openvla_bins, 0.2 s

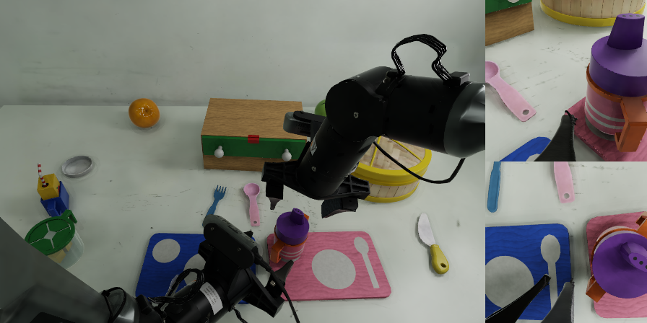R 88 66 486, -15 57 81, 98 18 6, 75. L 37 145 503, 61 -21 76, 75 45 -48, 75. Camera 520, 1 -74 -67

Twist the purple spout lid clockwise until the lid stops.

128 128 128 128 128 128 194 128 128 128 128 128 128 195
